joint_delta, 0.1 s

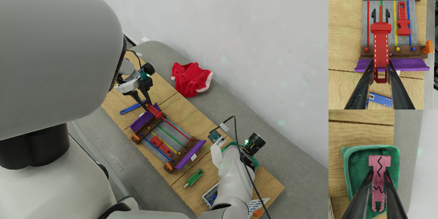R joints -46 -34 55 32 -3 35 17, 375 -180 77, 51 22 -83, 86 -13 50, 14. L joints -85 38 -127 19 -57 -35 -13, 295 109 122, 1 -66 -75, -100 -1 0, 17. Camera 22 -224 755, 40 38 -84, 69 -73 0

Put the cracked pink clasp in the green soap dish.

R473504578537536456474486 L500500500500500500500483
